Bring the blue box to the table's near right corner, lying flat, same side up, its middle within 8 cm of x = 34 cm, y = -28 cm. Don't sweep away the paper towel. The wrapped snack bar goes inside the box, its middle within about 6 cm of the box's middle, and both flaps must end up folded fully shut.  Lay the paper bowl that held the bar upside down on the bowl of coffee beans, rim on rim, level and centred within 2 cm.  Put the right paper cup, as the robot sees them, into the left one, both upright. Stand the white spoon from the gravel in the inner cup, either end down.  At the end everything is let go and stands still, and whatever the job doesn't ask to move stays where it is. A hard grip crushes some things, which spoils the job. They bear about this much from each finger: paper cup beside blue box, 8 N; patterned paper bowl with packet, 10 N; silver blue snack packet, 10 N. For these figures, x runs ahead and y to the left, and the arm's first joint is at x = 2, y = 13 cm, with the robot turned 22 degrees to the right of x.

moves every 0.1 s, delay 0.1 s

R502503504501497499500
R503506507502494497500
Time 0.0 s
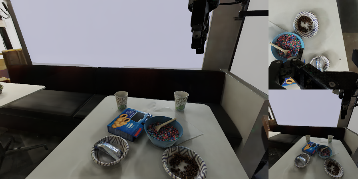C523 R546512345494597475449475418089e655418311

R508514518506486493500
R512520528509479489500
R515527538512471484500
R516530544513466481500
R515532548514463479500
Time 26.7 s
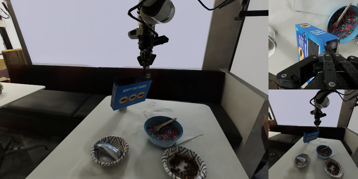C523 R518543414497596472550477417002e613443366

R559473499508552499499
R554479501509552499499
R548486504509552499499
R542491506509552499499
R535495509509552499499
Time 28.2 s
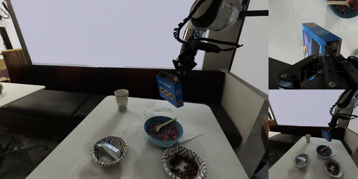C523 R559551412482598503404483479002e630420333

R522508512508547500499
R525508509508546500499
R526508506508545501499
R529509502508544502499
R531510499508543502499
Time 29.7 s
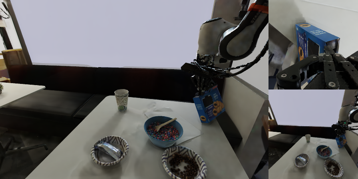C523 R588574413512599512445496584002e632424346

R444532562490499497499
R447539560490499497499
R452543556490499497499
R456545553491500497499
R461543547493500498499
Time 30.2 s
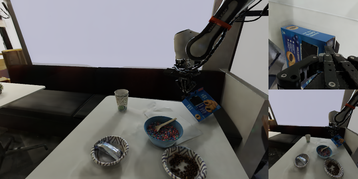C523 R576584428520598497446513583002e626439368

R465541542494500498499
R469535536496500499499
R472530533497500499499
R476523529499499500499
R478517526500499500499
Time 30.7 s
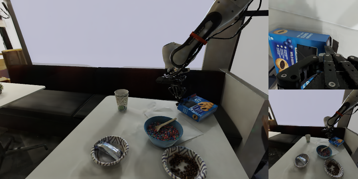C523 R571597435525596487447525581002e620455381

R481510523
R482505521
R483504519503500502499
R484504518503500502499
R485504517504500502499
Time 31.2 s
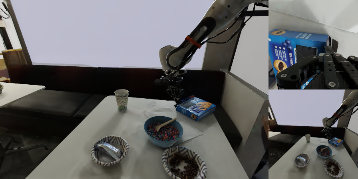C523 R569600437527595484447528580002e618460383

R485504517504500502499
R486504515503500502499
R489504511503500502499
R493504507
R497503503
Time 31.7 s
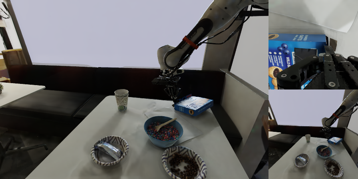C523 R566600441526596487447526580002e616462384

R499503501
R500503499
R501502498
R502502498
R502502497
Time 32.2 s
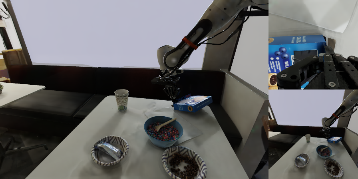C523 R565600442525596488446525581002e616462384

R502502497
R502502497
R502502497
R502502496
R503500496
R503498496
R504497494
R505496493
R506496491
R507495490
R507495490
R507496490
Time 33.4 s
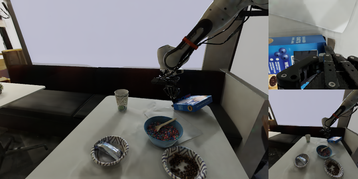C523 R565600442525596488446524581002e616462384

R506496491
R506496492
R506496492
R506496492
R506496492
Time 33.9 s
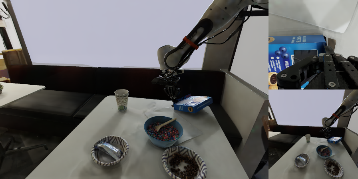C523 R565600442525596488446524581002e616462383

R506496493
R506496493
R505496493
R505496493
R505496493
R505496493
R505496493
R505496493
R505495493
R505494494
R505493494
R505491494
R505491494
R505491494
R504491494
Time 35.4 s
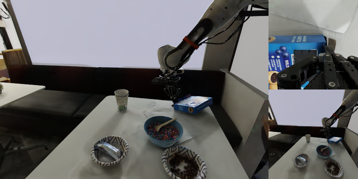C523 R565600441525596488446524581002e616461383

R504492495
R504492496
R502492498
R500493500
R498493502
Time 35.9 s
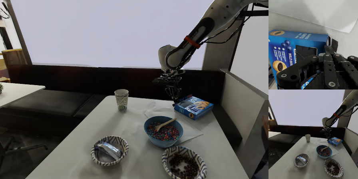C523 R567600439526596487446525580002e616460383

R498494502
R498495501
R499497500
hold
hold
